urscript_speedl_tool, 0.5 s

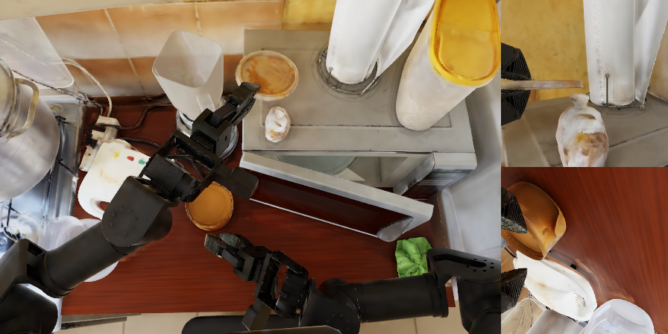R -84 980 169, -66 53 53, -69 -70 -16, 41. L 8 721 415, 56 20 80, -11 98 -17, 5. Camera 1084, 0 94 33, 100 0 0

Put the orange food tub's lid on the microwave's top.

speedl(in_tool([-0.001, 0.006, 0.011, 0.08, -0.03, -0.88]), a=5) # right
rq_move(177) # right
speedl(in_tool([-0.008, 0.072, 0.107, -0.25, -0.12, -0.03]), a=5) # left
rq_move(255) # left
